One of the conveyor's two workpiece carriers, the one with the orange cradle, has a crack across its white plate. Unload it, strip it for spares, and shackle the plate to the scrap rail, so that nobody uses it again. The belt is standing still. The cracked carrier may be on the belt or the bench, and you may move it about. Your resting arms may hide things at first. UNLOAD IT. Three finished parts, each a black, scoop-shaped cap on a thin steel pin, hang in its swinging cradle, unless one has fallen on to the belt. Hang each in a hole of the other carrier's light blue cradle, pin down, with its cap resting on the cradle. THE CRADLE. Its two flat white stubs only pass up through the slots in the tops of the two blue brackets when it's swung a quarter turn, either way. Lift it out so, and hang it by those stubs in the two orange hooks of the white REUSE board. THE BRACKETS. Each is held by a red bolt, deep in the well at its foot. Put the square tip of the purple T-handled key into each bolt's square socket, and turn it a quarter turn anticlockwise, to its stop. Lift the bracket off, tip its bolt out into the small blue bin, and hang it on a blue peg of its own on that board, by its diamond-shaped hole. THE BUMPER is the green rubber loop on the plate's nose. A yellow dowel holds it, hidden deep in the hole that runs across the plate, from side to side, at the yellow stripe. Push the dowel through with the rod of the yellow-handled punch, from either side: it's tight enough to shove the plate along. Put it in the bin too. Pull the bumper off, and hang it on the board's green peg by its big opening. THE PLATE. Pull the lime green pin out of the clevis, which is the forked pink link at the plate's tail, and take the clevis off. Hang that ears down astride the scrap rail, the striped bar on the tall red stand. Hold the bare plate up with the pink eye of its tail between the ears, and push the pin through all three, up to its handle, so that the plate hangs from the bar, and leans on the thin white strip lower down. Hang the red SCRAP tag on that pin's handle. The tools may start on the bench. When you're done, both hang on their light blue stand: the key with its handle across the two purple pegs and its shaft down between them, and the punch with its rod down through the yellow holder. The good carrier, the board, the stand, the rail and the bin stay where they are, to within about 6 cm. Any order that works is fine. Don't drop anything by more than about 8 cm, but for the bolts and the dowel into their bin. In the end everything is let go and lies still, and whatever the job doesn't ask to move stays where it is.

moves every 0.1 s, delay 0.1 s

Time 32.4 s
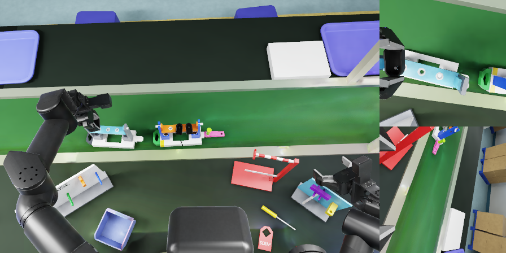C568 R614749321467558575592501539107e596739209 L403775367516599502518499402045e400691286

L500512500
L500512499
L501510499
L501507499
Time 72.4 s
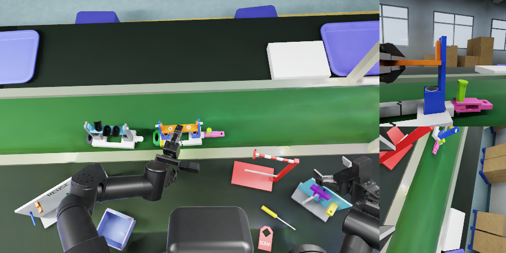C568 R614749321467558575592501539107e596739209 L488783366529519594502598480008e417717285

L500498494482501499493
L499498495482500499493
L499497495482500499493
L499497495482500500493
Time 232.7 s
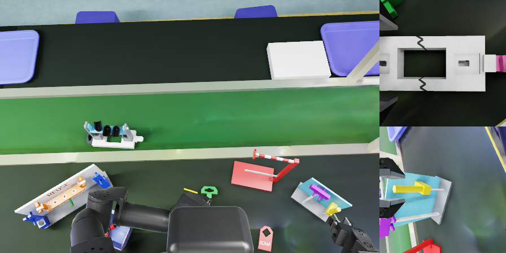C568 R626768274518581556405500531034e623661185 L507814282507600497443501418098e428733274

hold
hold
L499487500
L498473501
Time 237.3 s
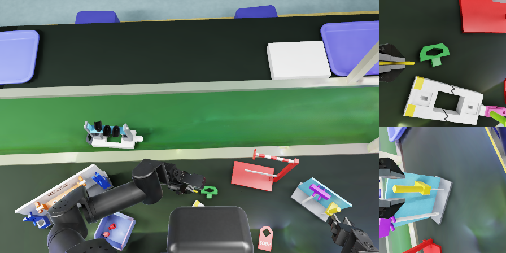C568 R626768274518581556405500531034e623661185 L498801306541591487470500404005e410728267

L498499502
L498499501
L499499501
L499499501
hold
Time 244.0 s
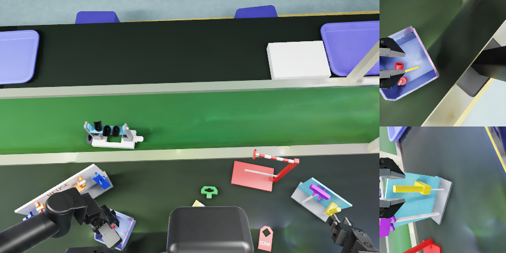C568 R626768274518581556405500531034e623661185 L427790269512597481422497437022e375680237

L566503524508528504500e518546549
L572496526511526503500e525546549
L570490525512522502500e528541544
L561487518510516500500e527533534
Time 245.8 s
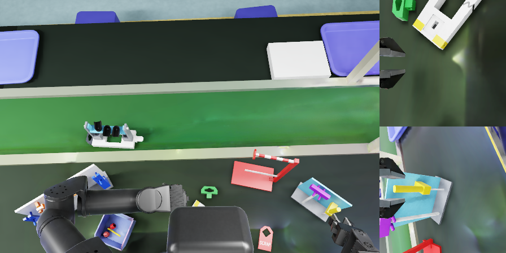C568 R626768274518581556405500531034e623661185 L491799298497598520400498494022e411719277

L566509513511509499500e556519517
L559504509510508498500e550514512
L546501505508506499500e539509508
L528500503505503499500e524505504
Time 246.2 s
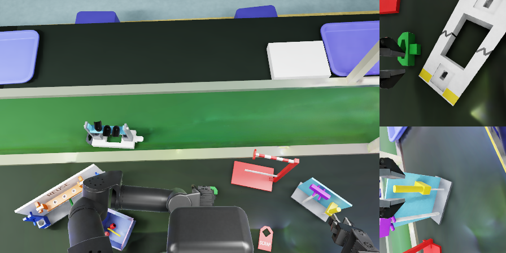C568 R626768274518581556405500531034e623661185 L512802303501594533400500504022e428725283

L512500501e510502501
L502501501
hold
hold
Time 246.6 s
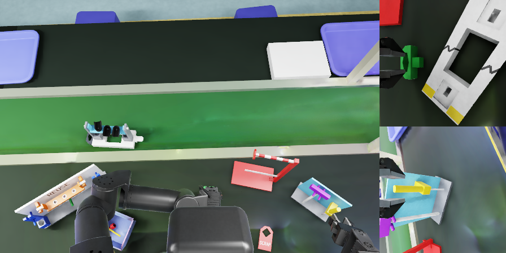C568 R626768274518581556405500531034e623661185 L517802304502593536400500506022e433726284

hold
L501501500500500500540
L501503500500500500540
L500503500500501500540
L500503501500500500534
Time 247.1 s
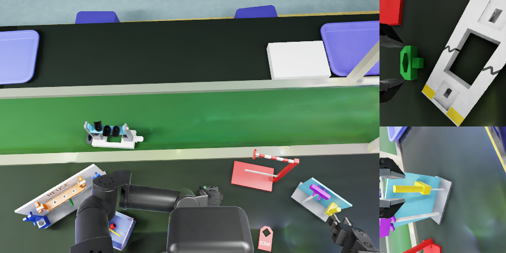C568 R626768274518581556405500531034e623661185 L517802304503593536400501506058e433727284

L500504501500500500522
L500504501500500500510
L500503500
L500503500
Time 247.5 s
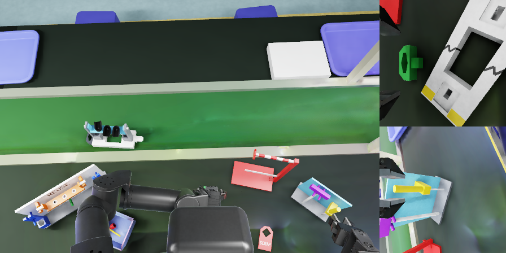C568 R626768274518581556405500531034e623661185 L517803305503593536400501506086e434727283

L501510502
L500516505
L500520506
L500522507
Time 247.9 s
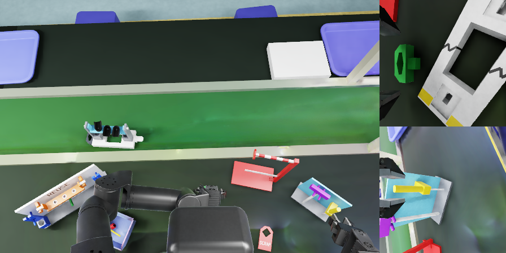C568 R626768274518581556405500531034e623661185 L517808306503593536400501506086e435727283

L500516504
L499509501
L500503500
hold
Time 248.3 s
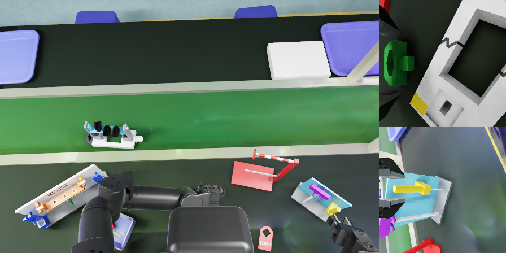C568 R626768274518581556405500531034e623661185 L518813308503593536400501506086e437728283

L500501499500500500460
L500501499500500500460
L500501499499500500460
L500500499500500500460
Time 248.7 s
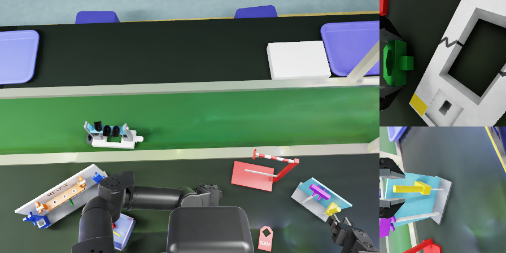C568 R626768274518581556405500531034e623661185 L518813308503593536400501506068e437729283

L500500500500500500460
L500501500500500500460
L500490499
L500479499
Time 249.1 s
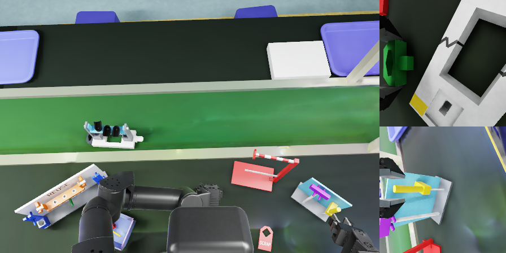C568 R626768274518581556405500531034e623661185 L517813308503593536400500506068e437728283

L501473502
L500472504
L500483503
L500494503
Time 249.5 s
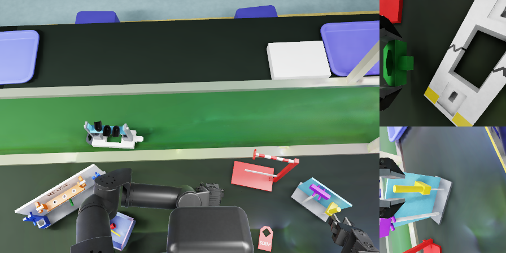C568 R626768274518581556405500531034e623661185 L518804307503593536400501506068e435726284

L499498502
L499498502
L500499502
L500499502
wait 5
L504500492496499496490e496503496
L514500473488494486490e488510485
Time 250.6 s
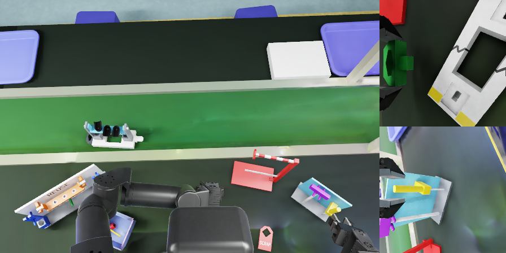C568 R626768274518581556405500531034e623661185 L518803307504594535400502506068e433726283

L525495453479487474490e477519470
L529485445473480465490e468524455
L523472453473474462490e461523444
L510464469475470464490e459516438
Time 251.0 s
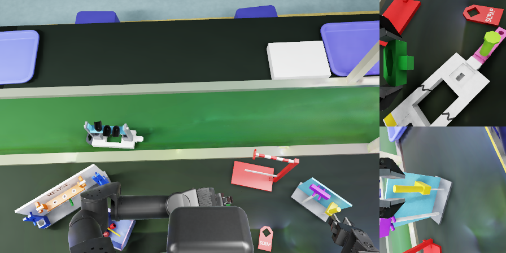C568 R626768274518581556405500531034e623661185 L530797291540591512411541479068e424732271

L496463484479469468490e460508439
L484468497484470475490e464500445
L479477500488477484490e472496457
L484487500493486491490e483496473
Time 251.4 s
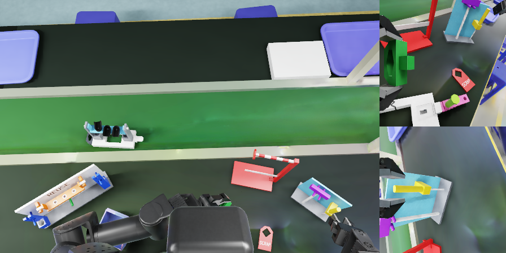C568 R626768274518581556405500531034e623661185 L527780287572568516458561433068e409735249

L493496499498494497490e493498488
L498501498
hold
hold
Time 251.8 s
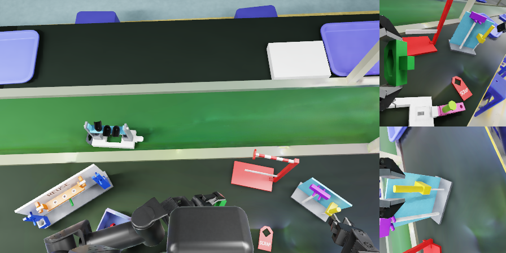C568 R626768274518581556405500531034e623661185 L525779287573566519463561430068e406735244

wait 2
L500500498499500499490e499500499
L501501495498500497490e498499496
L501502492496499495490e496499492
L499504489493497492490e494498488
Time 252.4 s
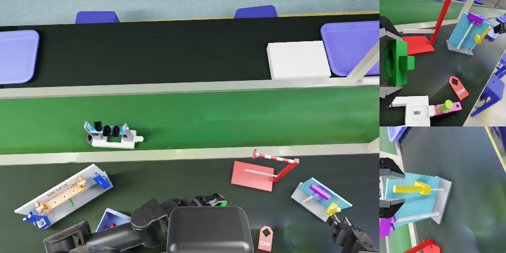C568 R626768274518581556405500531034e623661185 L526779286575564517465560428068e406734243

L498504487491496490490e492497484
L496503486489494488490e491496481
L495500488487491485490e490494479
L490498491486488484490e489492477
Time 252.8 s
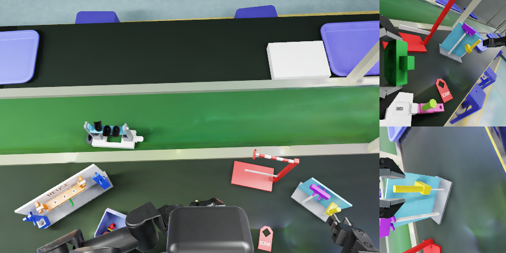C568 R626768274518581556405500531034e623661185 L526779280584551515481555418068e403733237

L485496496485484483490e488490475
L478495503484480482490e487488475
L468496511484476482490e487486475
L457498519484472483490e487484475
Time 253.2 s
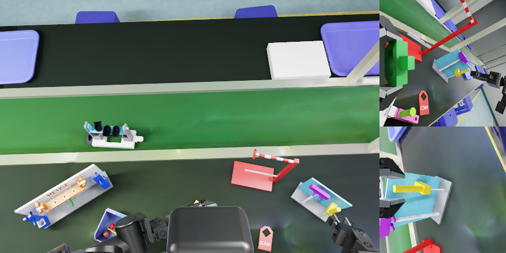C568 R626768274518581556405500531034e623661185 L518774282590528533524533409068e397728226

L445502525484469484490e487482476
L433507529484466486490e487481478
L419514531485462489490e487479480
L407518528486460492490e487479482
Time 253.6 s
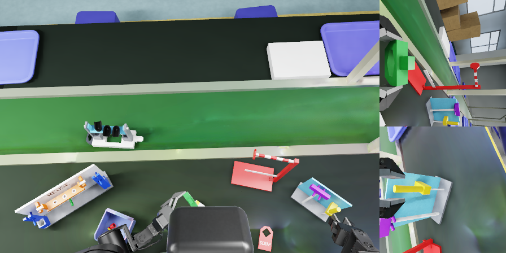C568 R626768274518581556405500531034e623661185 L495774294573520566566506425068e393722218

L398523521486460495490e488478484
L391525512487460497490e488478486
L388525503488461499490e489478489
L389523493489462501490e490479491
